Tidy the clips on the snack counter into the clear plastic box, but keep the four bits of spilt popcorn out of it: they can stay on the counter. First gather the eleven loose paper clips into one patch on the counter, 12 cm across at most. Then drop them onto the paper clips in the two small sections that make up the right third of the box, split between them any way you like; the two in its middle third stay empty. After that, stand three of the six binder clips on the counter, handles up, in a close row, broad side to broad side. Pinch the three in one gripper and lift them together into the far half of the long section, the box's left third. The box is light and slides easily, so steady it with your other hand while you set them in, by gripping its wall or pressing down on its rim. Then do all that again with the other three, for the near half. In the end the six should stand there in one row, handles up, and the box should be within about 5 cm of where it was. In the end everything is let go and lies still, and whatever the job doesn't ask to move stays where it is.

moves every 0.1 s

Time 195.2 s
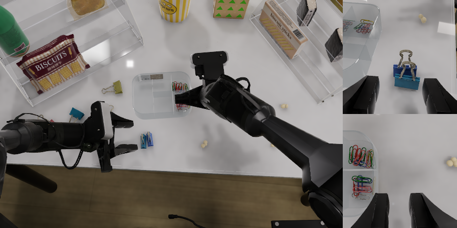C569 R520697334497591542600499508018 L477703313584552518518504402042

L463493510499476502500
L461500513497474502500
L460504515496473503500
L458506515495473502500
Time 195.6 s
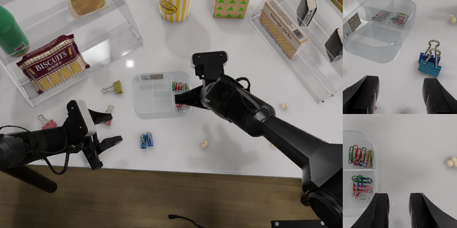C569 R520697334497591542600499508018 L466701317576552539543505410042

L457507516495473502500
L456507516494473502500
L457507515494474501500
L467507510495481501500
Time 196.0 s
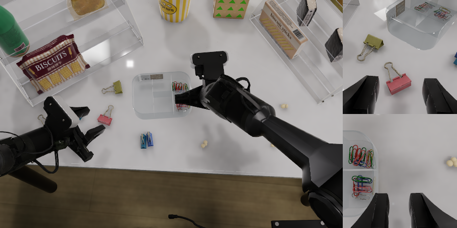C569 R520697334497591542600499508018 L454701323563554555565502424042

L471507508496483501500
L474507507496485501500
L475507507496485501500
L477507506496487501500
